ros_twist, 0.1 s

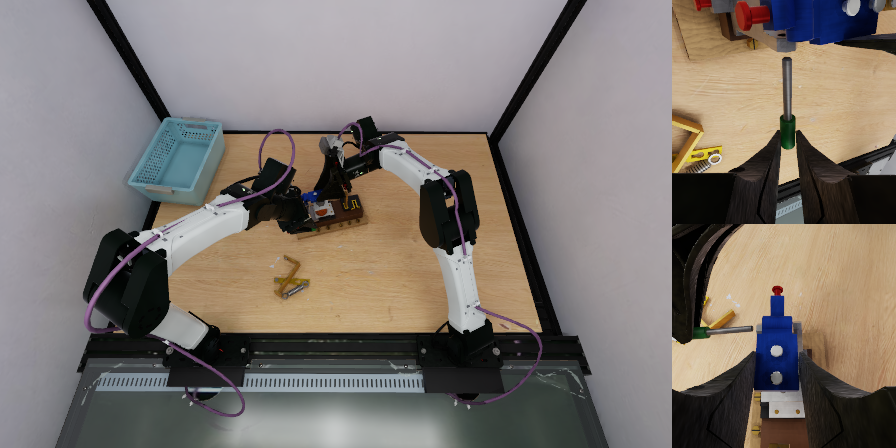R 390 43 144, -29 92 -26, 95 26 -14, 34. L 296 61 130, 40 -42 -81, 22 -82 53, 11. Camera -119 -3 849, 50 0 -86, 0 -100 0

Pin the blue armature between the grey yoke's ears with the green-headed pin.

right_twist: {linear: {x: -0.013, y: 0.008, z: -0.002}, angular: {x: 0.03, y: -0.13, z: 0.02}}
right_gripper: {position: 0.020}
left_twist: {linear: {x: 0.006, y: 0.000, z: 0.000}, angular: {x: 0.00, y: 0.00, z: 0.00}}
left_gripper: {position: 0.000}
